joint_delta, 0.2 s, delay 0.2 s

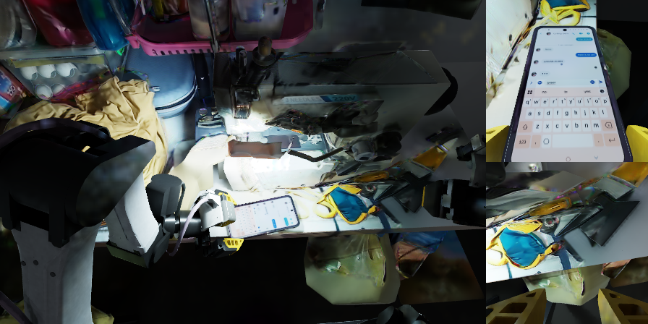R joints -45 66 43 -41 -16 -31, 220 -381 193, 49 -9 -87, -17 -99 0, 37. L joints -22 131 27 61 53 37, 247 -9 32, 11 -90 -42, -99 -12 0, 79. Camera 57 2 639, 49 -6 -87, -7 -100 3

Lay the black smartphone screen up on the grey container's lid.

R500500500500500500501 L500485491506522492459
